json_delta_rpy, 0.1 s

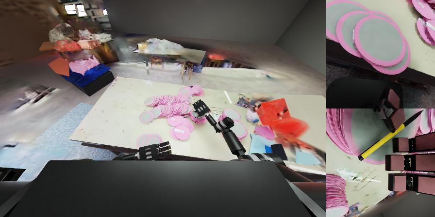R 752 -400 134, 42 52 -75, 88 -44 19, 10, tips -20 93 159, -32 112 142, -40 119 107, -36 139 83. L 304 58 64, -47 -61 -64, -85 52 14, 117, tips -32 -93 163, 55 -218 212, 50 -243 185, 46 -260 152. Base. Camera 108 -2 932, 65 0 -76, 0 -100 0

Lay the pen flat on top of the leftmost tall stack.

{"right": {"position": {"x": 0.0, "y": 0.5, "z": -0.9}, "grip": 0.07}}
